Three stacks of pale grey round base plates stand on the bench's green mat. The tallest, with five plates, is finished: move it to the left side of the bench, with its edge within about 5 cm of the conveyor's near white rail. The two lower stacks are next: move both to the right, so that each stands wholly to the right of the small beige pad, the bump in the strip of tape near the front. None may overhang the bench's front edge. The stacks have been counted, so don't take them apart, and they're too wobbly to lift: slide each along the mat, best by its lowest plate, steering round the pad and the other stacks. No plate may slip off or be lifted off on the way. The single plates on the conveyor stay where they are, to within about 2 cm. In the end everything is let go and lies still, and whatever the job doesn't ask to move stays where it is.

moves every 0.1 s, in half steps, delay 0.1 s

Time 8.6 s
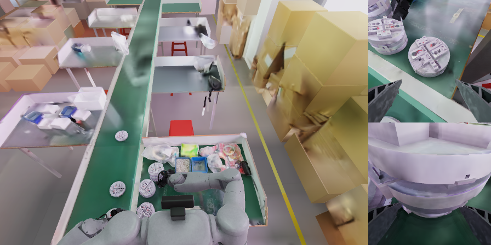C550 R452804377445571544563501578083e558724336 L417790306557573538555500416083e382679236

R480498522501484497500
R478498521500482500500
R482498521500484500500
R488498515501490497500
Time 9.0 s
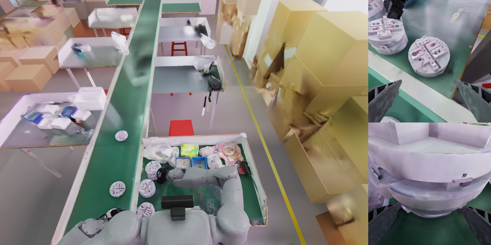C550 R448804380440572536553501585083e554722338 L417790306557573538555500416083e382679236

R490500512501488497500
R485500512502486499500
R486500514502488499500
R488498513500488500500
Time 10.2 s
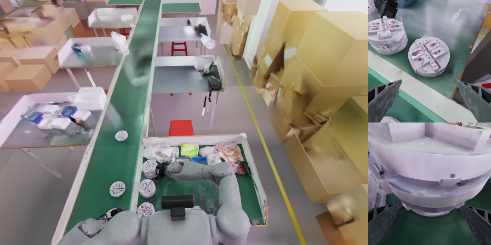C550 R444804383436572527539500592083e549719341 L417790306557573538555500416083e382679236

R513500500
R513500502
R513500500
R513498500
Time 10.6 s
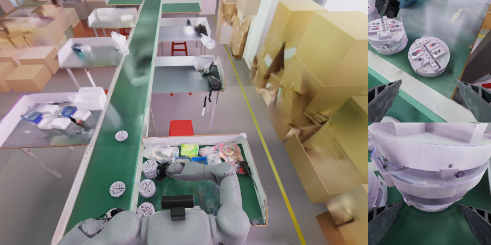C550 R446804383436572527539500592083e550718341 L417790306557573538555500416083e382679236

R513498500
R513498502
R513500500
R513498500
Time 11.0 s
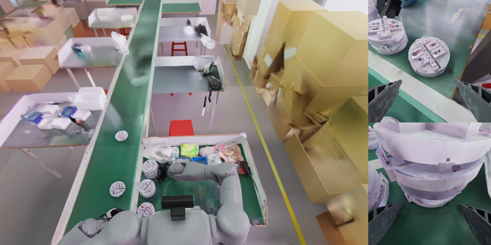C550 R447803382436572527539500592083e552718341 L417790306557573538555500416083e382679236

R513498500
R511498502
R509500501
R507500502
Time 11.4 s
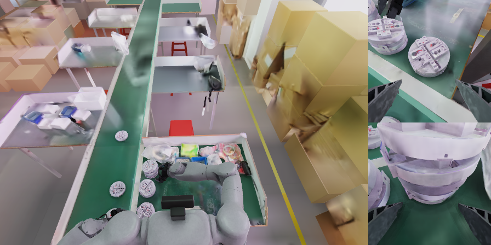C550 R448803382436572527539500592083e553717341 L417790306557573538555500416083e382679236

R505502502
R503502503
R503502503
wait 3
R508492497499494496500 L505510502500500500494
R511486494497490491500 L510520505498500501494
R511480494496490489500 L510528505
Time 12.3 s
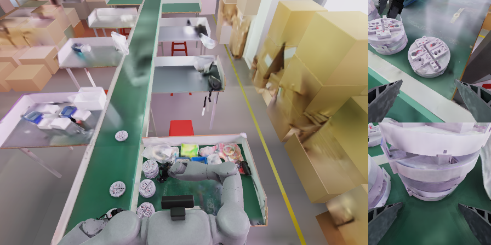C550 R450802381438574525537500593083e554716341 L418791306557573538555500417079e381680237

R507480491496490489500 L508528505
R510478488496488489500 L510528505
R513476489496488489500 L511526507
R514476491496488489500 L511526507
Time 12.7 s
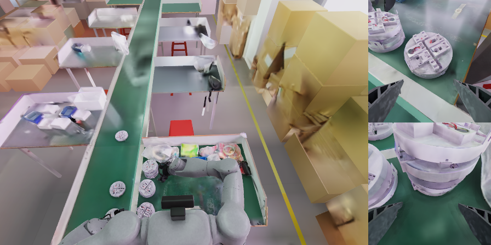C550 R453799380443580518530500595083e554711343 L420796307557573538555500417077e378683242

R514478491496488489500 L511526507499500503500
R515476488498488488500 L514526508
R515476488498488490500 L517524511
R515476488497490491500 L515522512
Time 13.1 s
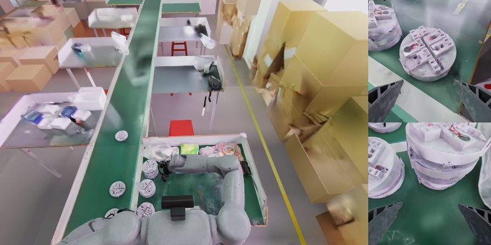C550 R456795378448585512522500598083e554705345 L423801309556574537556500417077e376685247

R518480491499492492500 L515516512
R516478490499490492500 L515510512
R519480489497490492500 L514504510
R519480493498492494500 L514500510
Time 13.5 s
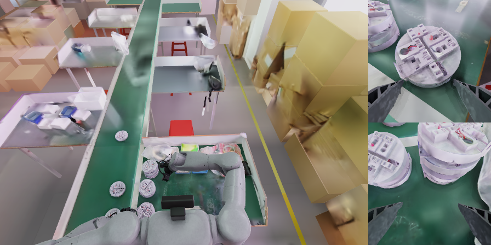C550 R459791376453588507516500599083e555700346 L426804311556574537555500417077e374687253

R520482491500492494500 L512500509
R520482491500492494500 L512498509
R517482489499492496500 L514498508
R521482492499494496500 L514498508
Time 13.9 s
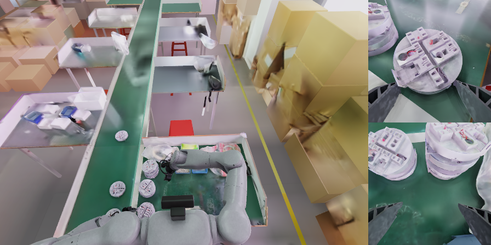C550 R463787374457590505510500599083e557695346 L428804312556574537555500417077e373688254

R522484490499494496500 L515500507
R522484490499494496500 L516500509
R524484489 L523498511
R524484491501496497500 L528498511
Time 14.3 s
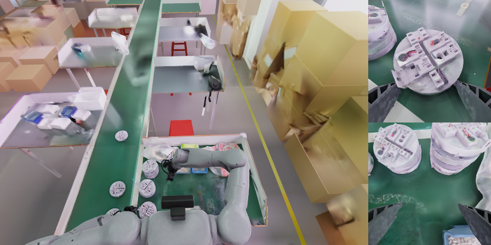C550 R467784373459591503506500600083e560691346 L431804314556574537556500417078e373689257

R524484491499496498500 L530498512
R524484491499496498500 L530498512
R525486493499496498500 L530498512502500499500
R526488490 L530498512
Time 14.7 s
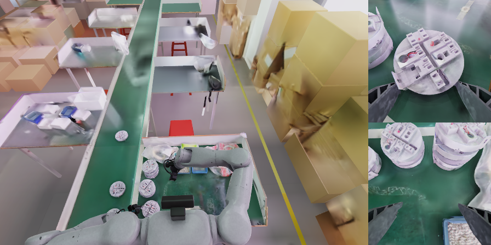C550 R472781371460592502504500600083e564688344 L436804316556574538556500417078e372690261

R526488490 L531498510500498500500
R526488489500498500500 L531498510
R524488491 L531498510
R524488491 L529498511499500498500
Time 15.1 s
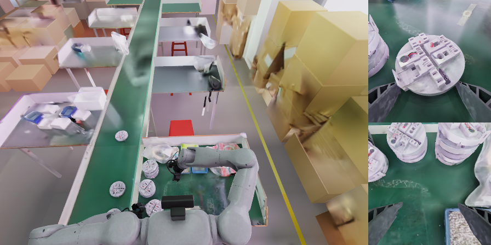C550 R477779370460592501502499600083e568686343 L442804318555574539557500418078e371691267

R526490490498498501500 L530498512
R526490490 L530500512500498500500
R527490492 L530500512
R526490490499500503500 L531500508
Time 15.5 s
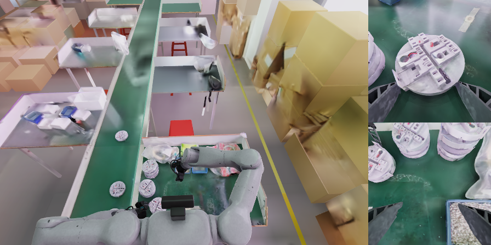C550 R482777369460592501501500600083e573684340 L447804321554574540559500419078e371693275

R526490490 L531498508500500500500
R529492492 L531498510
R527492492501500502500 L532498512501498497500
R528492490 L530498512
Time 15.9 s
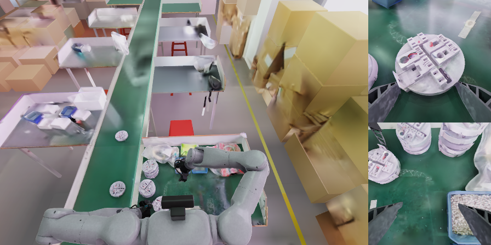C550 R487775367459591501501500600083e578682337 L453804323554574540560500420078e371694283

R528492490499500503500 L530498512
R529492492499500504500 L531498514
R529494492 L529498515
R529494492499502503500 L529498515
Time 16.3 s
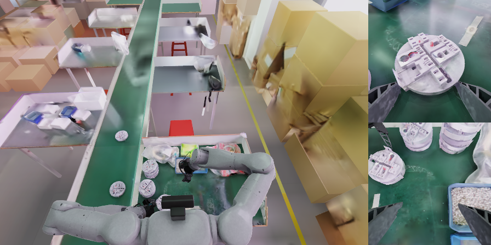C550 R493774366457590501501499600083e583681334 L458804326554574541560500420078e373696290

R527492492 L530498517
R529494492499502503500 L530498517
R526494490499502504500 L527498516
R526494490 L527498516
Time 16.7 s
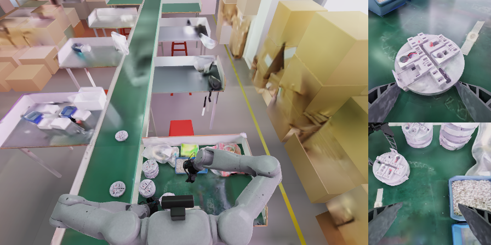C550 R498773365456590502502499600083e588681329 L463804328554574541560500420078e375699296

R527494492499502503500 L528498518500502500500
R527494492499502504500 L528498519
R529496492 L525500521501504502500
R529496492497502503500 L524500519503506501500
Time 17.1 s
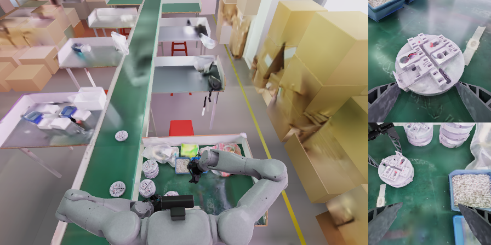C550 R504772364454589502503499600083e593681324 L468804331554574540560500420078e378700302

R527494492498502505500 L525498521502506499500
R529494492 L527498520
R529496492499504503500 L525498521502506499500
R527496492499504504500 L525500521502508499500
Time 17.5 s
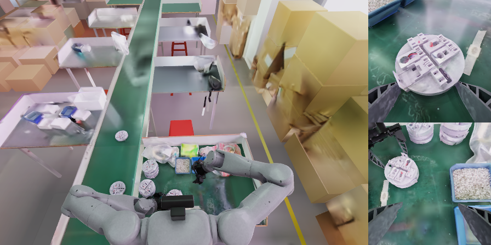C550 R510771363452587502505500600083e597681319 L473804334555574538557500418078e380702307

R527496492 L525500521500506500500
R529496492499502504500 L526498525502506499500
R527494492 L526496525502508499500
R529496492499504504500 L524498525503508501500
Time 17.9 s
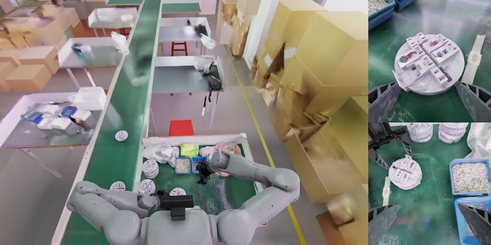C550 R515770362449586503506500600083e601682313 L478804337557574535553499415078e383703312

R527496492 L526496525503508501500
R527496492499504504500 L525496523502508499500
R525496493 L525496523502508499500
R527496492499502504500 L525498523502508499500
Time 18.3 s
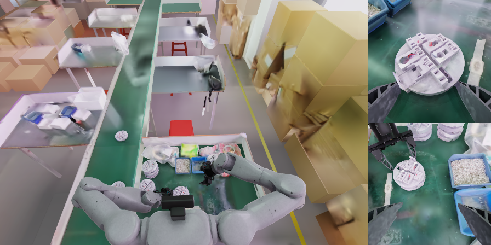C550 R521770361447585505508499600083e604683307 L483804340559574532548499412078e387704316

R527496492499502504500 L527498522502508499500
R527496492499504504500 L527498522502508499500
R527496492 L525496523502510499500
R527496492499504504500 L527496522502510499500
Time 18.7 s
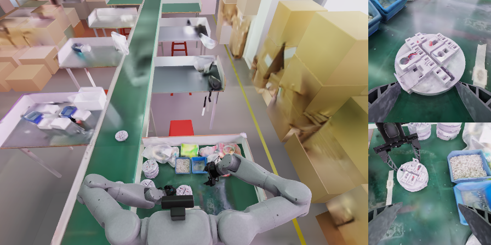C550 R526769359445584506510499600083e607684301 L488805343561574528542499409077e390704320

R525496493499504504500 L527496522502508499500
R528498494499504504500 L528496519502508499500
R528496494 L527496520502508499500
R530496493499504504500 L528496519502508499500
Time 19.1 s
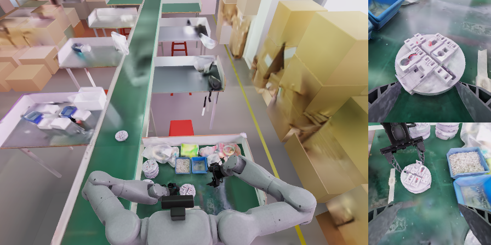C550 R531768358443582507512500599083e609686295 L494804345563574524536499407078e394705324

R528496494500504506500 L530498519502508499500
R530498495 L530496517502508499500
R528498494499504504500 L527498516502506499500
R526496495 L528498513502506499500
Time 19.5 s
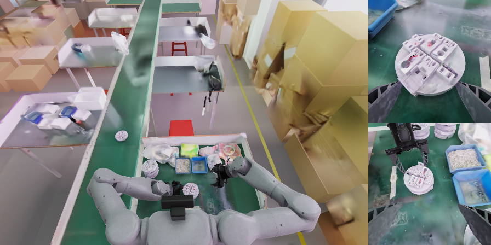C550 R537768357441580508514500599083e610688289 L499804348564574520531499405078e398705327

R528498494499504504500 L530498512502506499500
R528496496 L531498510502506499500
R530496495501504504500 L529498511
R528496496 L531498508500504500500
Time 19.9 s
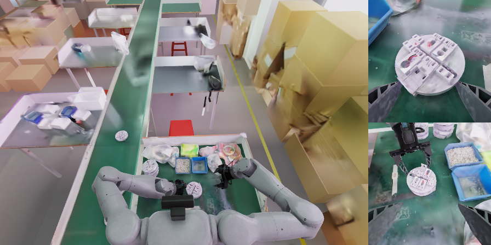C550 R542767356439579509515500599083e611690284 L505804349565573519527500404078e403706330

R528496496499504504500 L531498508500506500500
R528496496500504506500 L532498507
R528496496501504504500 L531498508502504499500
R528498496501504504500 L532498505
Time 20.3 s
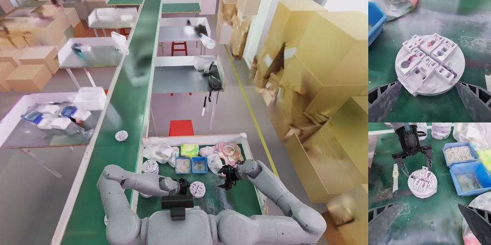C550 R548767355437577511517500598083e611692279 L510804350566574516524500403078e407707333

R528496496 L532498505
R530496495499504504500 L532498505499502498500
R528496494499504504500 L529500504
R528498494499504504500 L530498506
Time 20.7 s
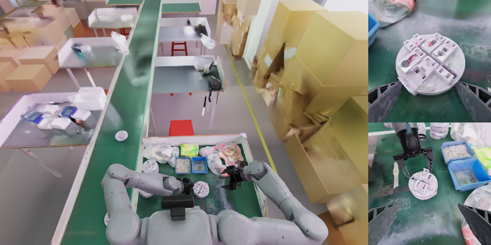C550 R553766354435575513519500598083e611693275 L516804351566573515522500403078e412709335

R530498493501504504500 L531498504500502500500
R530498495501504504500 L534498505
R528498494 L531498504
R528498494499504504500 L531498504
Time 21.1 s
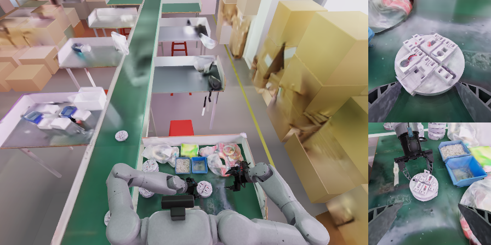C550 R559766353434573515522499598083e611694271 L522804351566573514521500402078e416710336

R528498494499504504500 L531498504502502499500
R530498493499504504500 L534498505
R528496494501502504500 L531498504
R530498493501504504500 L531498504
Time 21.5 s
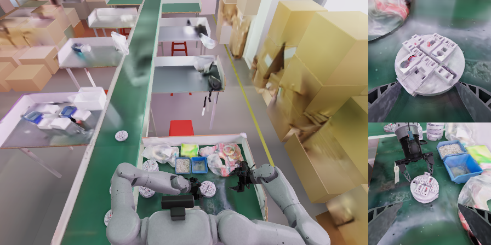C550 R564765352432571517523500597083e610695269 L528804351567573514520500402078e421712337

R530498493499504504500 L531498504
R530498493499504504500 L533498503
R528498494501502504500 L531498504
R523498494499502504500 L531498504
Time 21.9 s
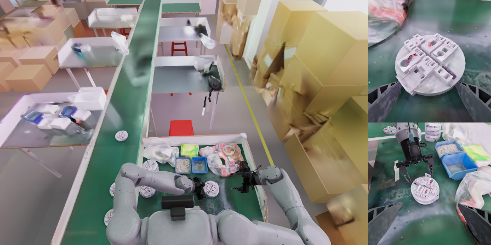C550 R570765351430569519525499597083e610696266 L534804351566573514520500402078e425714338

R523498494499504504500 L531498504
R521498494 L533498503
R521498494501502502500 L533498503499502498500
R514498497 L533498503
